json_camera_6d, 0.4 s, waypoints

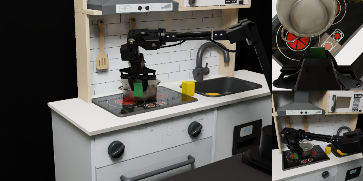R 9 -12 1110, 11 76 64, 97 4 -22, 25. Camera 355, 0 -96 -27
{"arm": {"position": [0.009, -0.012, 1.110], "rotation": [0.193, -0.648, 0.737, 0.975, 0.042, -0.219], "gripper": 0.025}}

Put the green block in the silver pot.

{"arm": {"position": [0.010, -0.076, 1.139], "rotation": [-0.117, -0.651, 0.750, 0.993, -0.058, 0.105], "gripper": 0.000}}
